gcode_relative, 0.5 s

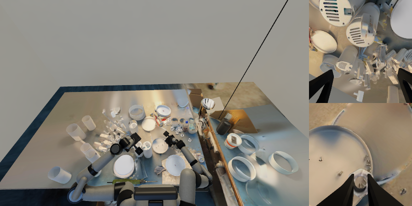R 509 -105 59, 43 51 -75, 76 -65 0, 17. L 364 175 317, 35 1 -94, -65 73 -23, 89. Camera -85 -7 1234, 69 1 -72, -1 -100 -2

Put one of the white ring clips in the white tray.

T1 G91 G1 X-18.8 Y81.8 Z-32.9 A-1.3 B2.0 C12.4 S4.0
